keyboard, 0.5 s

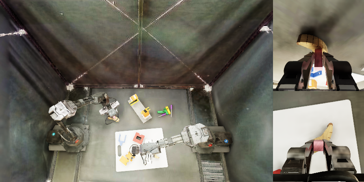R 116 1192 104, 35 94 -2, -7 0 -100, 16. L -175 1198 368, 25 87 -43, 86 1 52, 16. Camera 1247, 0 90 44, 100 0 0

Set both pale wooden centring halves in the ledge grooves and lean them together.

R> d13 r36 w18 k3 q3 j9 x16 L> d4 r19 w2 i7 l10 x16
